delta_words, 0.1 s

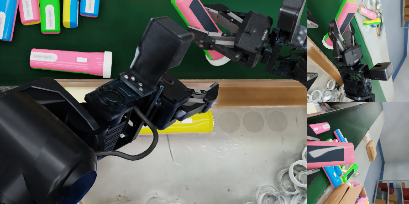R 215 687 312, -86 32 41, 46 11 88, 43. L 176 606 187, 70 53 49, 68 -27 -68, 73. Camera 868, 18 96 22, 98 -19 0

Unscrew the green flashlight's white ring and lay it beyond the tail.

R left 1 up 29 near 21 tipaway 3 cw 2 tipleft 10 close 43 L tipaway 0 open 1
